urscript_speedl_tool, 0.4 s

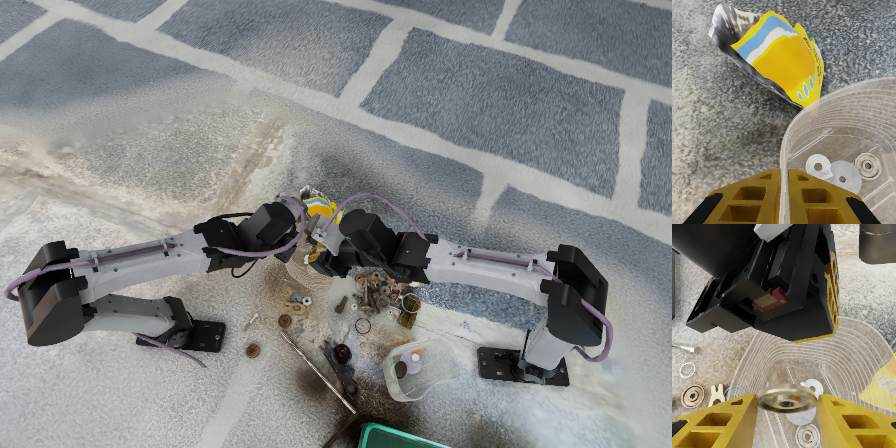R -32 724 317, -74 61 28, 37 2 93, 32. L -93 756 378, 36 76 55, 84 0 -55, 3. Camera 888, 1 88 47, 100 -2 0

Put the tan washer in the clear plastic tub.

speedl(in_tool([-0.007, 0.004, 0.025, -0.02, 0.06, 0.02]), a=5) # right
rq_move(178) # right
speedl(in_tool([0.000, 0.000, 0.000, 0.00, 0.00, 0.00]), a=5) # left
rq_move(255) # left
